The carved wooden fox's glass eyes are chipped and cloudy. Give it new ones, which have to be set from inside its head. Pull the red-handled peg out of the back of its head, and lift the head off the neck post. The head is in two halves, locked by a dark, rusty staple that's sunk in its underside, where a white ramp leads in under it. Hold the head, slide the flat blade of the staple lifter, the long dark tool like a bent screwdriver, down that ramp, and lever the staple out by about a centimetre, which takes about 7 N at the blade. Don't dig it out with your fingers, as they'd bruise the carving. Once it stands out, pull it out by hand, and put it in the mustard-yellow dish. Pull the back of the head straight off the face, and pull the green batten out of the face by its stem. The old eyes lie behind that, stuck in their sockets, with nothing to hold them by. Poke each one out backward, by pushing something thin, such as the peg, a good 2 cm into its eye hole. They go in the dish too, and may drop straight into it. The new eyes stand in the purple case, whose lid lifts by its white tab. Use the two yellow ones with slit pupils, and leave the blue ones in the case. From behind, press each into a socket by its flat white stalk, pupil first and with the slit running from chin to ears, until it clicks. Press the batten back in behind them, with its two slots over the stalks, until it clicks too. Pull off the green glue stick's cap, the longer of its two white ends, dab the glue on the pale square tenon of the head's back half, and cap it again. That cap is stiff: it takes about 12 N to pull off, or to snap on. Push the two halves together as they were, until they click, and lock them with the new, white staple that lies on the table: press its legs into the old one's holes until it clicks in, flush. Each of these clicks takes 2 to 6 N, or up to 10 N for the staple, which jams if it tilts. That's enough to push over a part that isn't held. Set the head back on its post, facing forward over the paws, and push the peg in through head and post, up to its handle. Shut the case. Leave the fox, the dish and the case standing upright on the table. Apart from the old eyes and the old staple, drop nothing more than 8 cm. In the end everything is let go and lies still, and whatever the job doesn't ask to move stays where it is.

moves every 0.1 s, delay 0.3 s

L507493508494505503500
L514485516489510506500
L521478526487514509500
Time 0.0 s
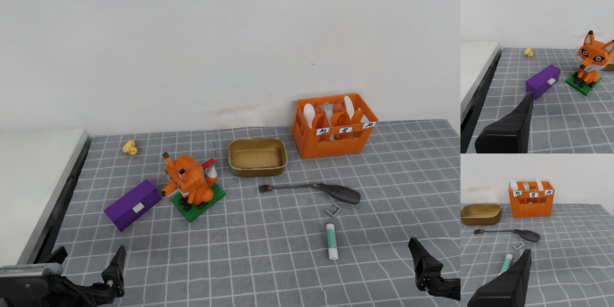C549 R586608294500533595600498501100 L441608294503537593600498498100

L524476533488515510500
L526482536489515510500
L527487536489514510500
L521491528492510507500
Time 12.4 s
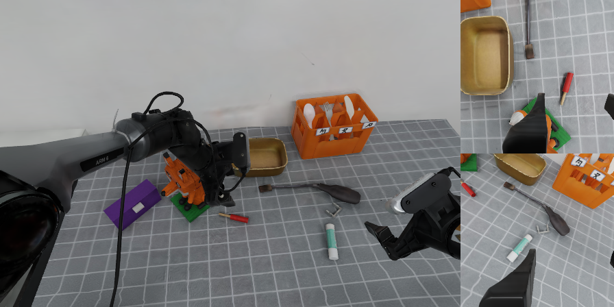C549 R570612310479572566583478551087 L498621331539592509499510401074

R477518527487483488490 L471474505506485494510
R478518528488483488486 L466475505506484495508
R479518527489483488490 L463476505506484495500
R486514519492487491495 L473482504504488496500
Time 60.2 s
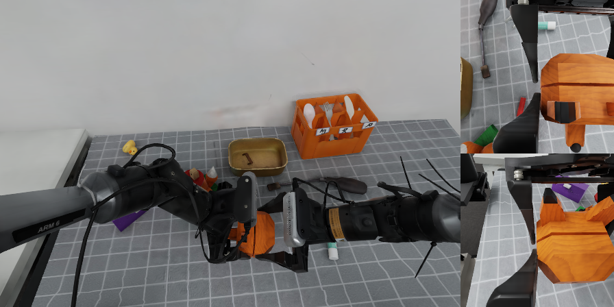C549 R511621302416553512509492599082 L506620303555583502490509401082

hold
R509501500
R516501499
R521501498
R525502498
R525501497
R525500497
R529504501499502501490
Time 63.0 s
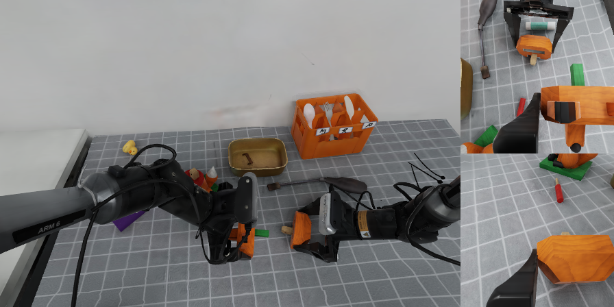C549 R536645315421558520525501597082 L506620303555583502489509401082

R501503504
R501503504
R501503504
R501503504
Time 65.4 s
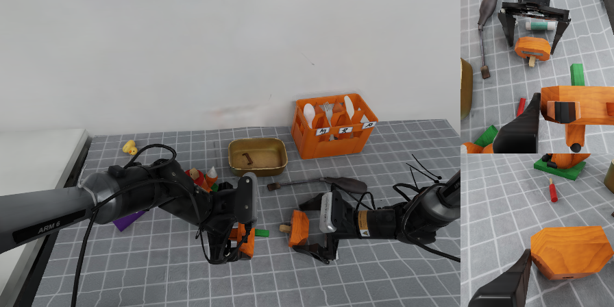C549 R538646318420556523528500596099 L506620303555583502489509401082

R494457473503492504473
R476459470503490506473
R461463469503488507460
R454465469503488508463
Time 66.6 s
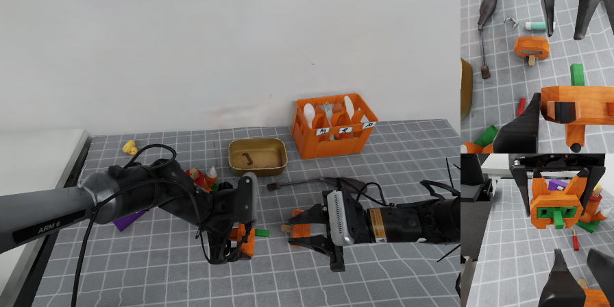C549 R525620302411543511509493599031 L506620303555583502489509401082

R491496500501500500500
R493496500
R495497501
R497498501
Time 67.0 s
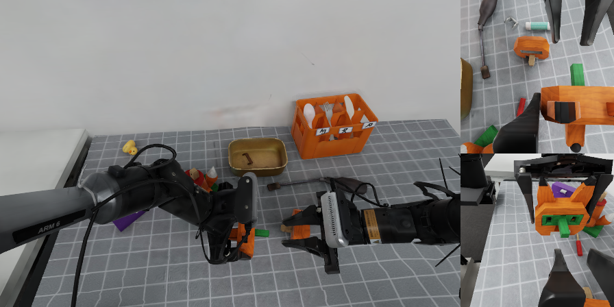C549 R522619301410543510508493599031 L506620303555583502489509401082

R499499501
hold
R499499501
hold
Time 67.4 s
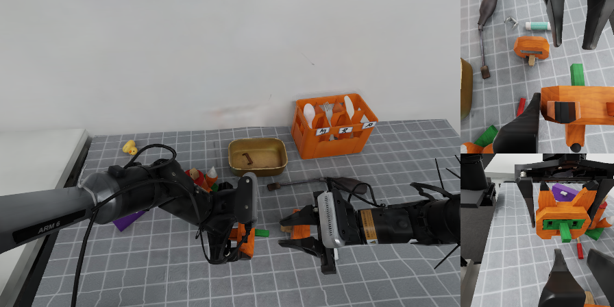C549 R521618301410542510508493599031 L506620303555583502489509401082

hold
hold
hold
hold
hold
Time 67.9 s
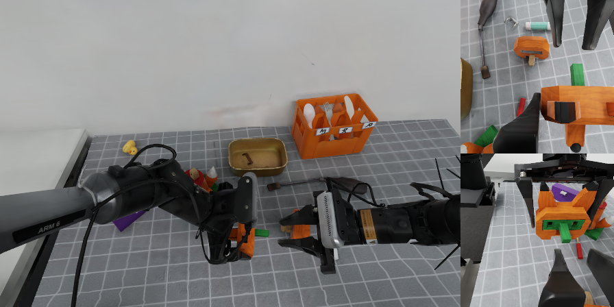C549 R521618301410543511508492599031 L506620303555583502489509401082

R493501500500499502500
R487502500501499503500
R486504500501499503500
R487504500
R488502500
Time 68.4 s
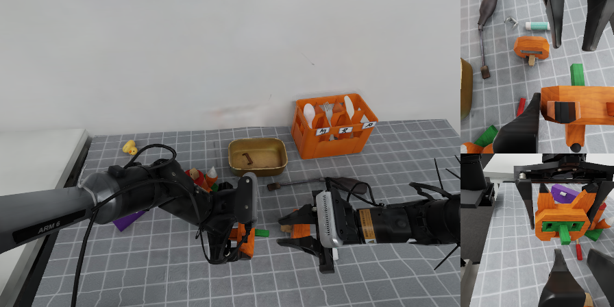C549 R520618302410542511508492599031 L506620303555583502489509401082

R489501500
R490502500
R491504500
R492505500
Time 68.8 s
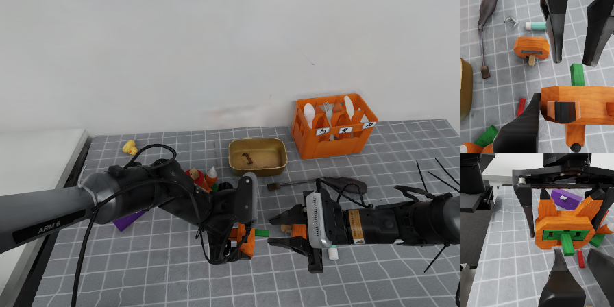C549 R515618302409540511508491599031 L506620303555583502489509401082

R494505500
R497505500
R499505500
R500505500
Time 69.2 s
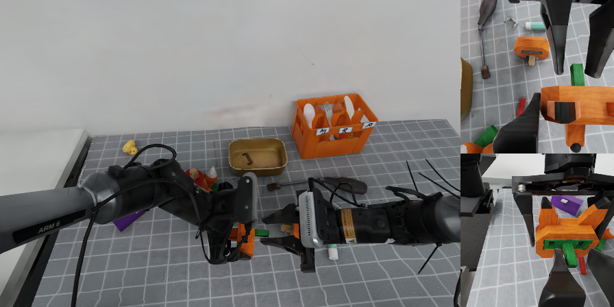C549 R512617302409539511508491599031 L506620303555583502489509401082

R500505500
R500504499500500499470
R500502500500500499470
R500501500500500499485
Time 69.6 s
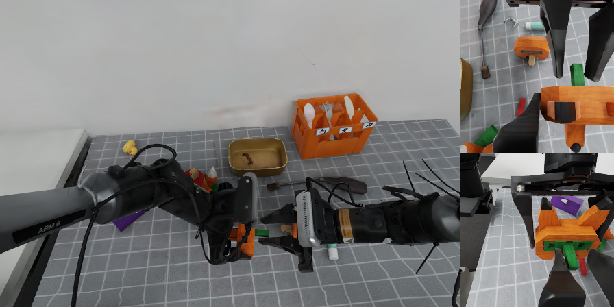C549 R512618302409540511508492599031 L506620303555583502489509401082

R501501500500500500491
R501501500500500500491
R501501500500500500491
hold
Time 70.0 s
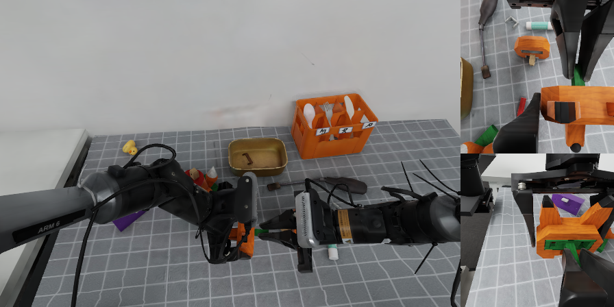C549 R512618302409540511508491599010 L506620303555583502490509401082

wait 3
R506501499
R512501499
R517501498
R520502497
R530504499503501495491
R537503501507501492491
R533501501509501492491
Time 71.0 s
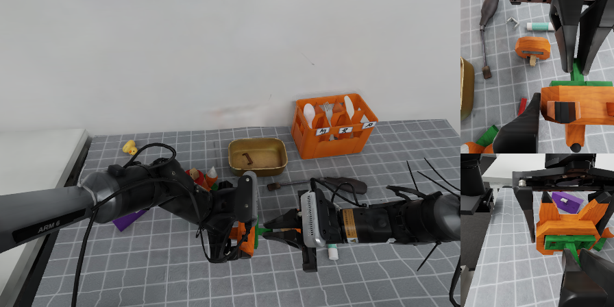C549 R516619302409540511508492599010 L506620303555583502490510401082

R530503504511501489491
R529504507513502486491
R530504511515503484491
R529504512516504482491
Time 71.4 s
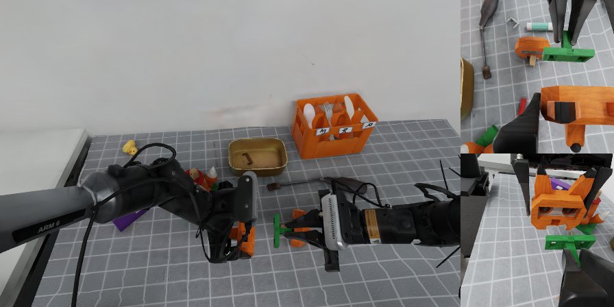C549 R525620304412546515509484598010 L506620303555583502490509401082

R528505512516504482491
R528505511516504482491
R527506510515504481491
R527505510514505481491
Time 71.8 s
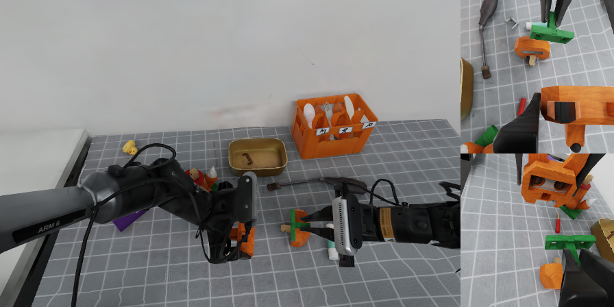C549 R534622308422557526507467594010 L506620303555583502490509401082

R527507507513504480491
R526509504512502480491
R526511501509501479491
R527512500507501478491
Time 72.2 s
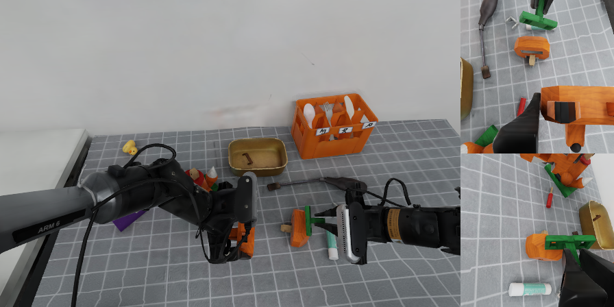C549 R544625312438568539501451587010 L506620303555583502490509401082

R527513499505500477491
R526513499504499477491
R526512499502498477491
R525512499501497477491
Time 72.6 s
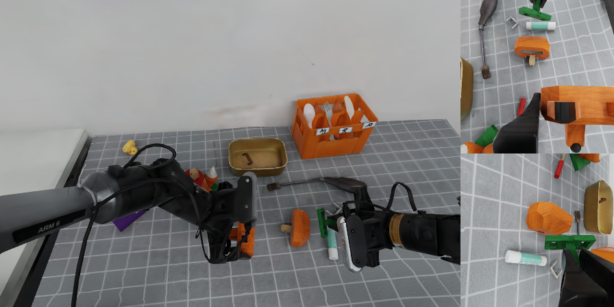C549 R554630312458578546485444581010 L506620303555583502490509401082

R525510499499497477491
R524509500498496477491
R523507500497495477491
R522506498496496478491
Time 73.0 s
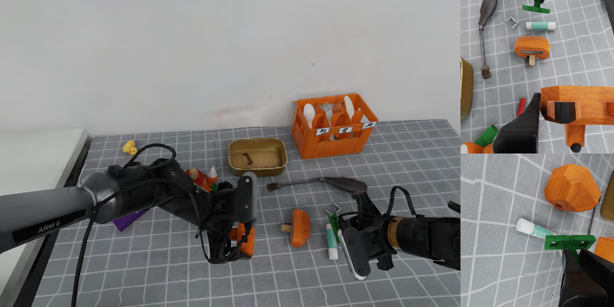C549 R561634312476586546470449580010 L506620303555583502490509401082

R522505495495496479491
R522503493495496479491
R522503490494496479491
R521503488493496479491
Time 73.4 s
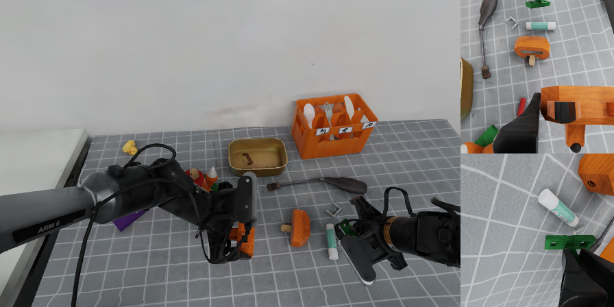C549 R569637311496591541452462579010 L506620303555583502490509401082

R523505487492496479491
R522506487492497480491
R516504491495498485491
R511506496498499490491
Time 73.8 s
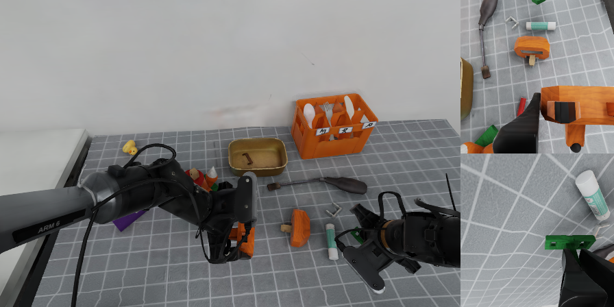C549 R575638307515593534440481578010 L506620303555583502490509401082

R507508501500500493491
R506509502500500495491
R506508501500500495491
R506507501501500496491
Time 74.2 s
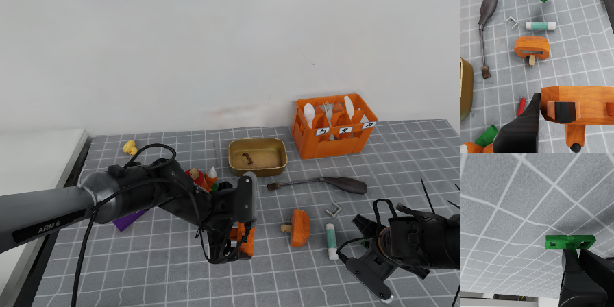C549 R580641304528592528436496577010 L506620303555583502490509401082

R505507500501501496491
R506507499501501496491
R506507499500500497491
R505504499
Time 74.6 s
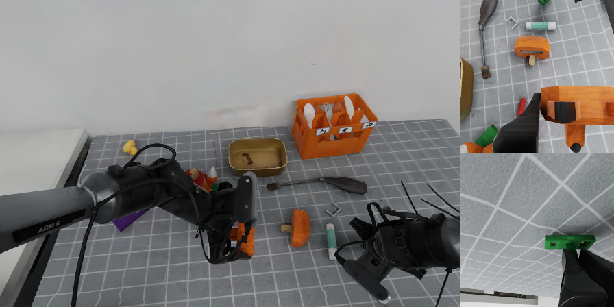C549 R581644304532591527435500576010 L506620303555583502490509401082

R504501499
R503500498
R502500498
R502500498
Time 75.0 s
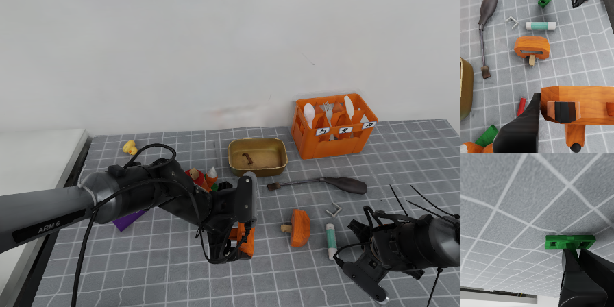C549 R582646304535590527435502576010 L506620303555583502490509401082

R502500499
R502500499
hold
hold
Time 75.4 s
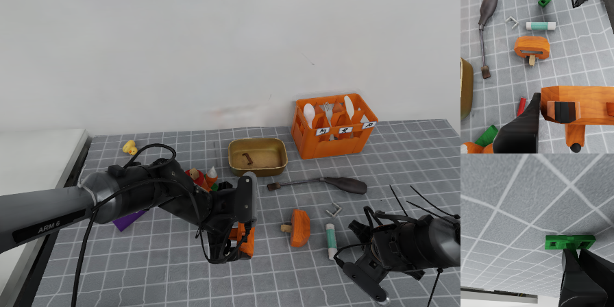C549 R582646304535590527435502576010 L506620303555583502490509401082

hold
hold
R500499500500500499519
R500499500500500500519
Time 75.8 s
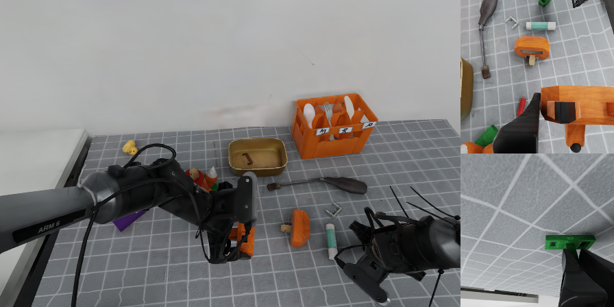C549 R583646304535590527435502576010 L506620303555583502490509401082

R501499500500501500513
hold
hold
hold
hold
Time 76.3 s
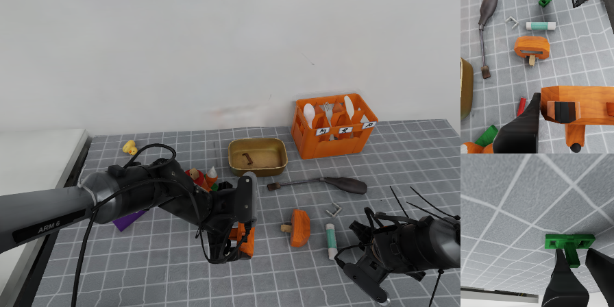C549 R583646304535590527435502576028 L506620303555583502490509401082

R500488501
R500477501
R489470506503501505500 L498499500
R477469511505502510500 L496499499
R479479511505501510500 L497499498
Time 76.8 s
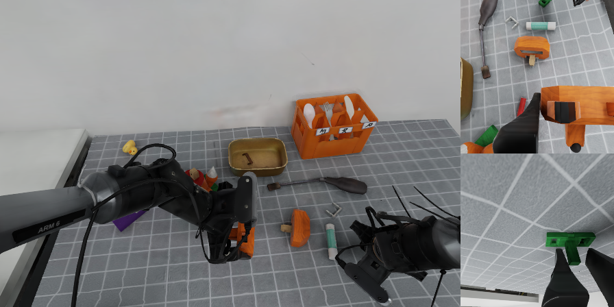C549 R583644304535590527435503576028 L506620303555583502490509401082

R474487515506501513500 L496499498
R468492520508503515500 L496499498
R460493528510504520500 L496499498
R456494531511505522500 L496499497
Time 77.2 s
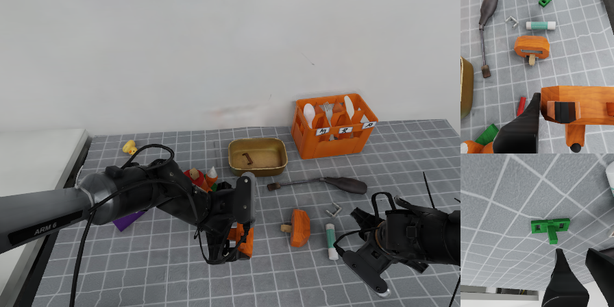C549 R578636306529591530438494578028 L506620303555583502490509401082

R458494533510506522505 L496499497
R461494534509506522505 L496499497
R464492537509507522500 L495499498
R466490538508507522500 L495499498
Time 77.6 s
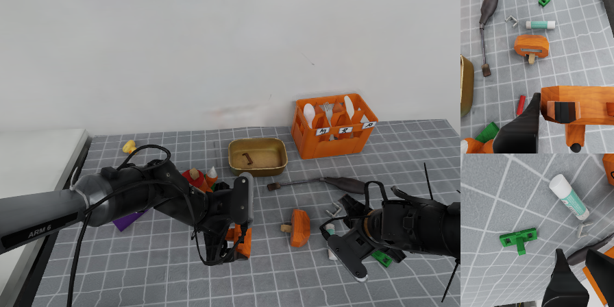C549 R568635313514592538444476579029 L505619302555583503490510401082

R468489539507508522500 L495499497
R469488539507508522500 L495500497
R469490537506507522506 L495500497
R467491535504506523506 L495499497
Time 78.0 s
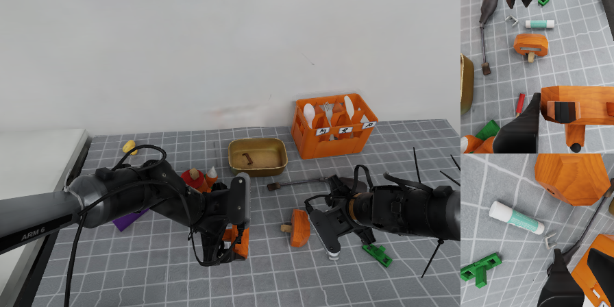C549 R557633324497589546459457581032 L503619302555583503490510401082

R464495528500505523500 L495499496
R461498521498504524500 L495499496
R458503512494503524500 L495499497
R456506506491504525500 L495499497
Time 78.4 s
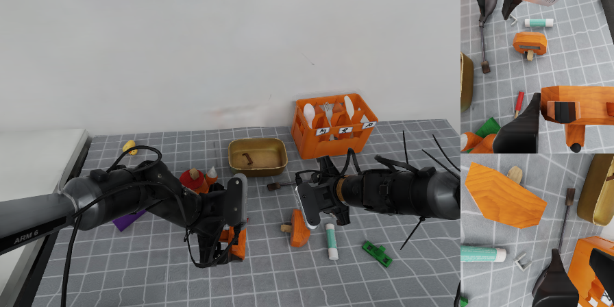C549 R548631335482584551477446581037 L502619301555583503490510401082

R456507500487504524500 L495499497
R456508495486503523500 L496500497
R458508489484503521500 L496500497
R459508487483503520500 L496500497
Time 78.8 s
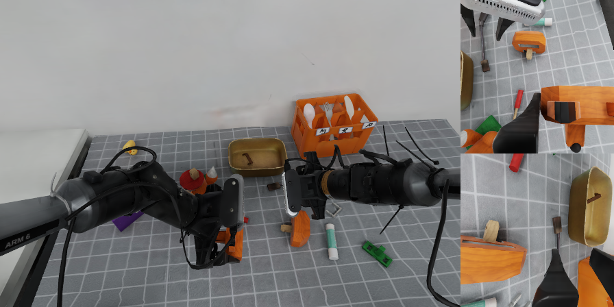C549 R534634338462580547498449586037 L501618301556583503490510401082

R460506486482504520500 L496499497
R461506486482504519500 L496499497
R464506486483504518500 L496500498
R468505487484504516500 L497500498
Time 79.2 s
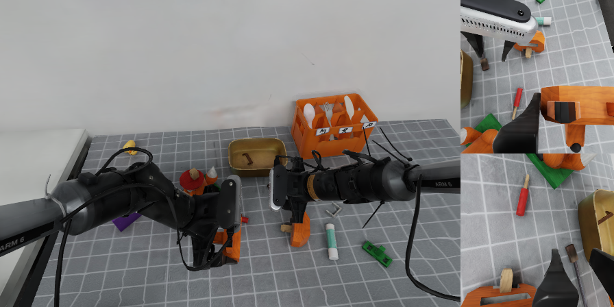C549 R523637335450578537510463592037 L500618300556583503490510401082

R474503489487503513500 L497500498
R479503493489503510500 L497500497
R482504495491502508500 L497500497
R485505496493501507500 L497500497
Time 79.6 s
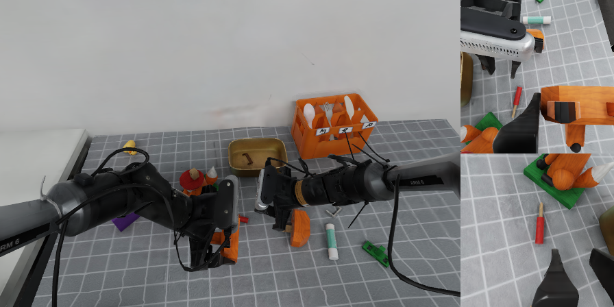C549 R514640330439575526520482596037 L499618300556583503490510401082

R486504496494501507500 L498500498
R487503497495501507500 L498500498
R487502497495501506500 L498500498
R487502497496500506500 L498500498
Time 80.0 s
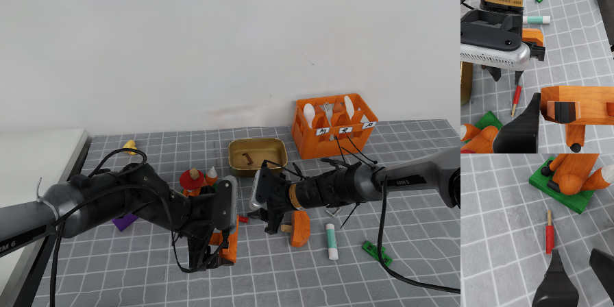C549 R510642328435573522524492597037 L498618300556583503490510401082

R488502497496500506500 L498500498
R490500498497500505500
R492497500499499504500
R493496500500499503500
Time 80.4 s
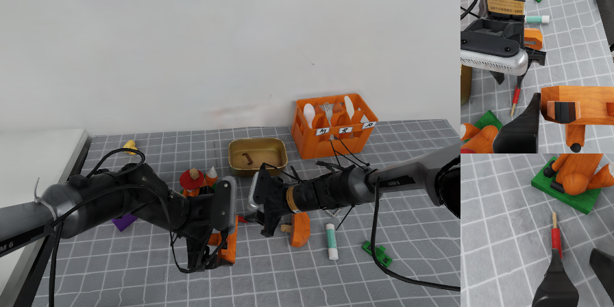C549 R508645327433572520526498597037 L498618299555583502490509401082

R493496500500499503500
R493496500500499503500
R495497500
R497498500
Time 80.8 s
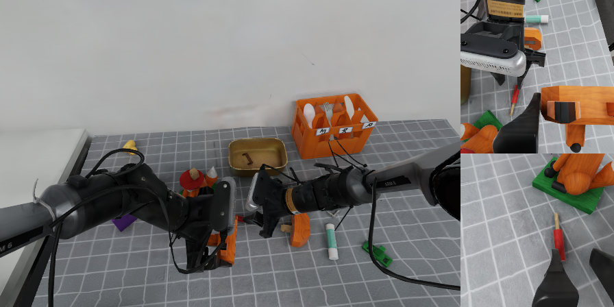C549 R507645327432571519527500596037 L498618299555583502490509401082

hold
hold
hold
hold
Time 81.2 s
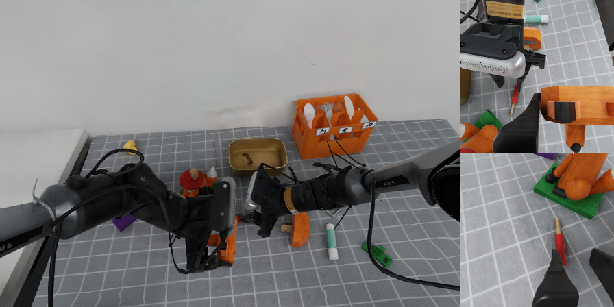C549 R505644327430569518526501597037 L498618299555583502490509401082

R498504499
R496508497
R497507497
R498507498500499500493
R500508499500500500493
R500509499
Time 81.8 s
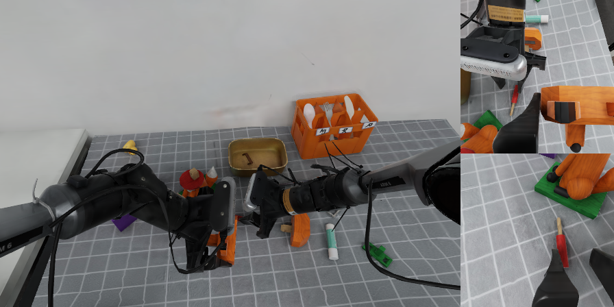C549 R505646327430569518526501597037 L498618299555583502490509401082

R500509500
R500509499
R500508498
R500505499
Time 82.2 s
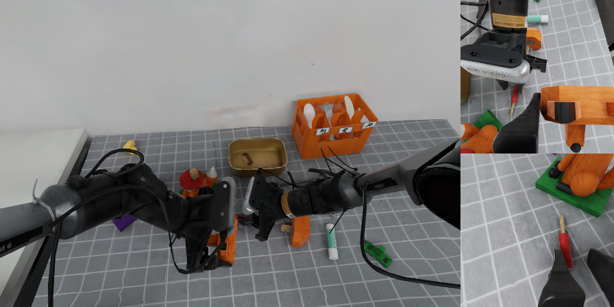C549 R504649327430569518526500597031 L498618299555583502490509401082

R500502499
hold
hold
R500500499499499500469
